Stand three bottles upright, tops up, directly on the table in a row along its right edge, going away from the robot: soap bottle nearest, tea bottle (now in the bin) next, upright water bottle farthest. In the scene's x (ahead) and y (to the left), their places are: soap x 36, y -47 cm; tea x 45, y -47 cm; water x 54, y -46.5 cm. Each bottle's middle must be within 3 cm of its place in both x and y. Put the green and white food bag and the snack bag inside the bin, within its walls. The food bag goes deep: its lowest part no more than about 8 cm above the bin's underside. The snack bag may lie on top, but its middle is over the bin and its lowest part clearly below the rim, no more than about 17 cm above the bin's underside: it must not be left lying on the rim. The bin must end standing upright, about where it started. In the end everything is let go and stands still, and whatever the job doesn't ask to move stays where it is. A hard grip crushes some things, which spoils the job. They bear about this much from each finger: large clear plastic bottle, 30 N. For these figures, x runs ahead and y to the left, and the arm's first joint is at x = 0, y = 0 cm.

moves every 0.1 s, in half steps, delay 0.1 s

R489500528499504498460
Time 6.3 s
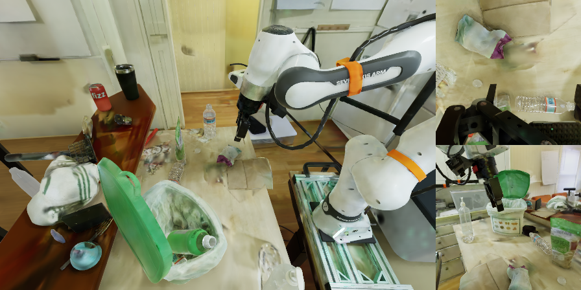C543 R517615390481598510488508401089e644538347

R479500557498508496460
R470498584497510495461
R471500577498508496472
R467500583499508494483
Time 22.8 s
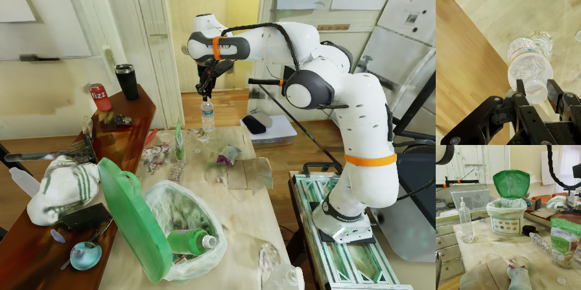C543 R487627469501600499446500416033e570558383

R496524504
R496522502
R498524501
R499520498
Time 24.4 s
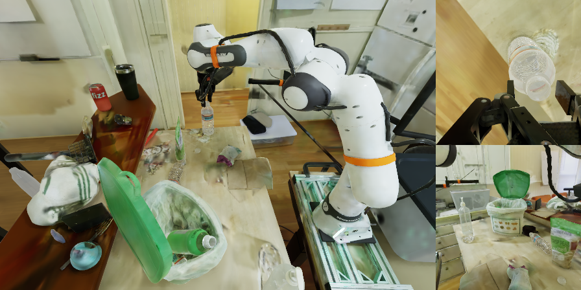C543 R486634471501600500447500415053e568559383

R504492494
R505494497
R504498498
hold
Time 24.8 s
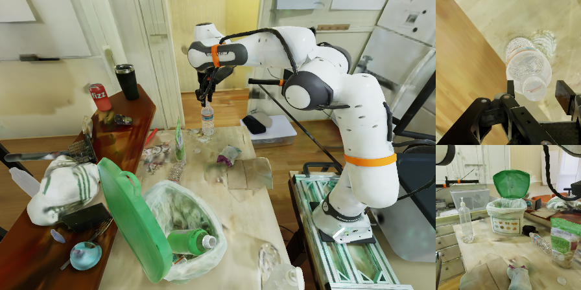C543 R486633470500600500447500415053e569558382

hold
hold
hold
hold
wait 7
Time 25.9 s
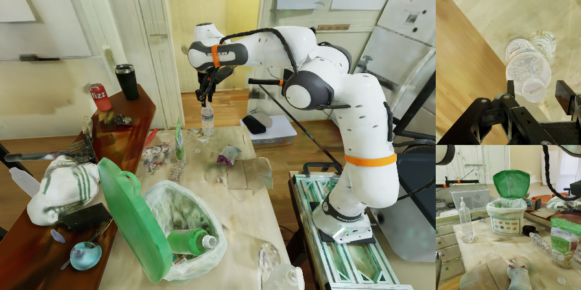C543 R486634469500600500447500415053e569558382

R501472502
R501444502
R511412495500500500485
R522386489498500501485
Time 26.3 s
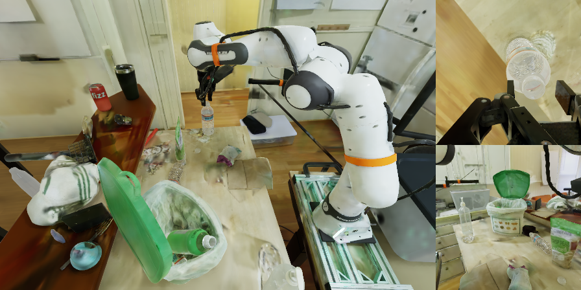C543 R486631469501600500447501415051e570558382

R536384478498500501488
R544390467
R541418442
R534446421496498500500
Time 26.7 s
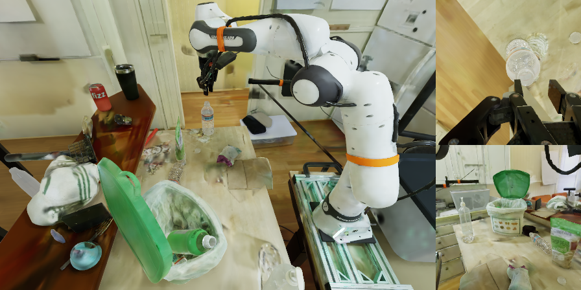C543 R490615467500600501447501415037e573554380

R527470402494498501500
R526488389494498501500
R527496387494498501500
R524500386495498503500
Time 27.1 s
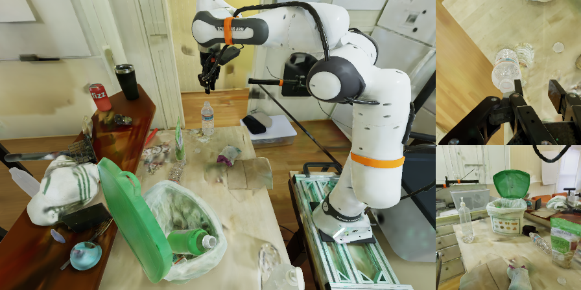C543 R492609455501600499447500415037e579547374

R519502412
R517504416498498505500
R516506414498498505500
R516508405499498507500
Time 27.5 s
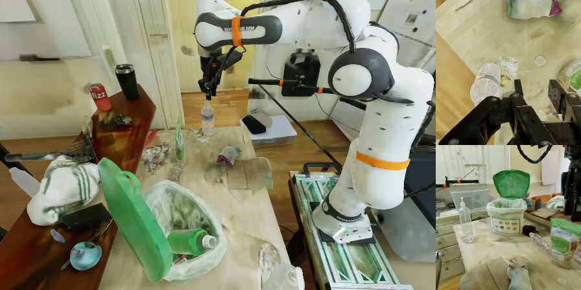C543 R493609442501600497448498415037e586542368

R513506422499498507500
R513506418499500507500
R512506416499500507500
R512510407499500507500
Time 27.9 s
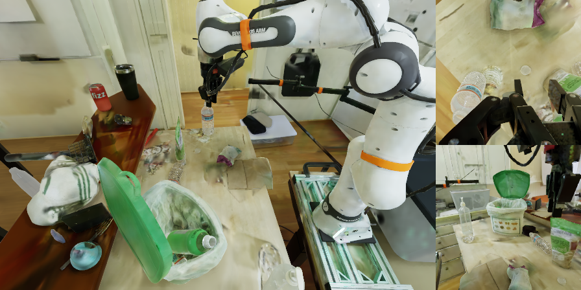C543 R494610429501600496449497414037e592539363

R510508426499500507500
R511508423499500507500
R512506420499500507500
R510508412499500507500
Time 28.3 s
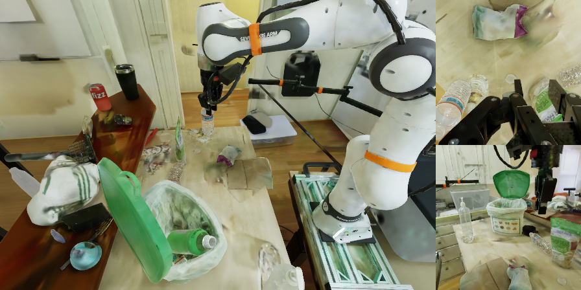C543 R494611417500600495449496414037e598537360

R509506428499500507500
R508504427499500507500
R509504424499500507500
R508506413498500505500
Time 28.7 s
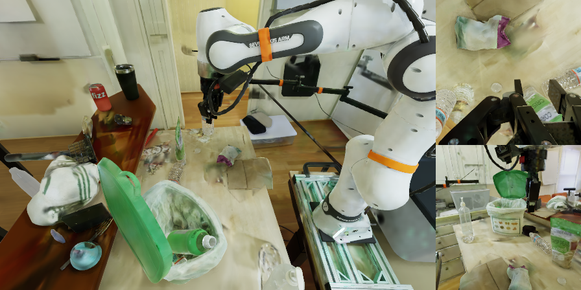C543 R494613405499600494450494414037e603535357

R508504429
R507504428499500507500
R506504426499500507500
R506504417499500507500
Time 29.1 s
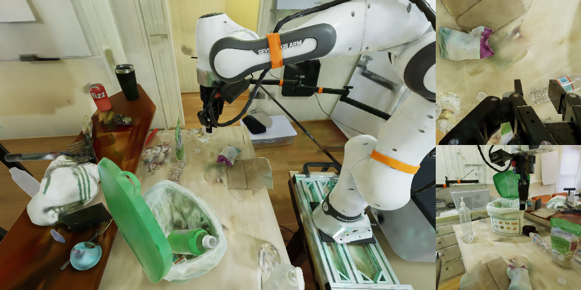C543 R495614393499600493450494413037e608534355

R505502433499500507500
R505500428499502507500
R503500425499502507500
R502500414497502508500
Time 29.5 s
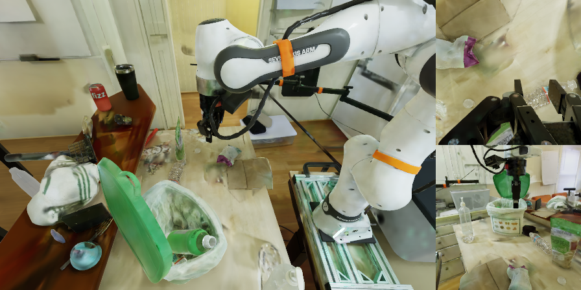C543 R495615381499600493451494413037e611534353

R501500430496502506500
R502498428496502506500
R502498423496502506500
R500498411495502507500
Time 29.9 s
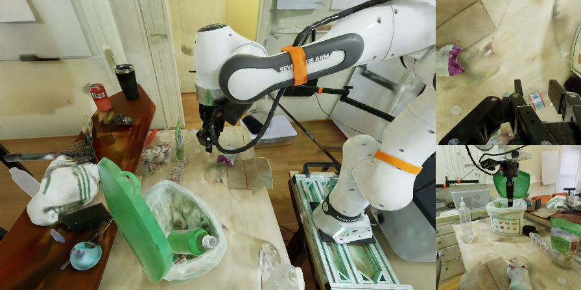C543 R495615370499600494451494413037e614534351

R499496427495502507500
R499496422495502507500
R498494419493502508500
R497494408492502506500
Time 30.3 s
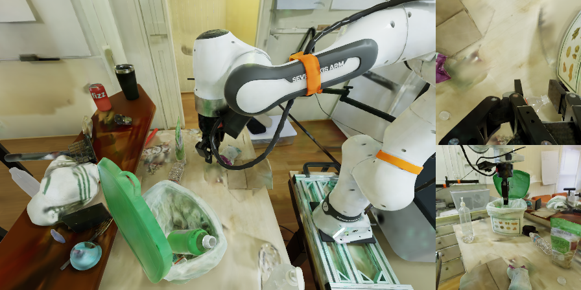C543 R495615358498600495452495413037e616534350

R498494423492502506500
R499494420492504506500
R497492417492504506500
R496492406492504506500
